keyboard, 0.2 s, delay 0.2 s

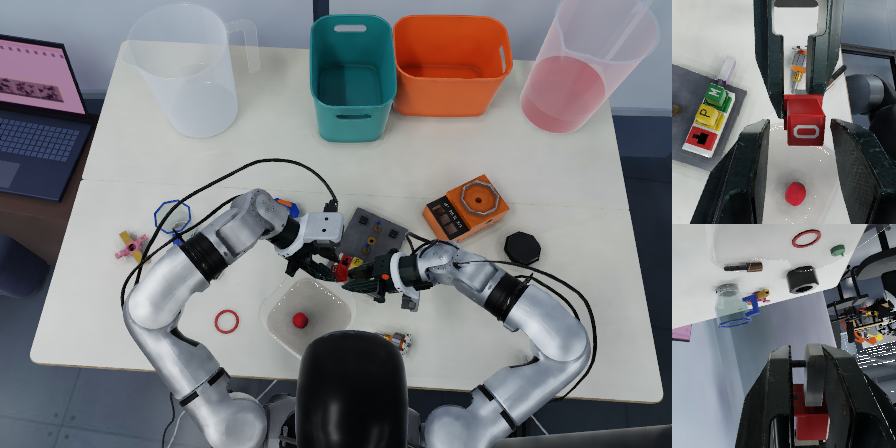R 33 815 260, -83 56 2, -16 -20 -97, 14. L 7 779 271, 65 71 -25, -16 -19 -97, 30. Camera 990, 1 91 41, 100 -1 0

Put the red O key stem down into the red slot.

R> x14 L> x30
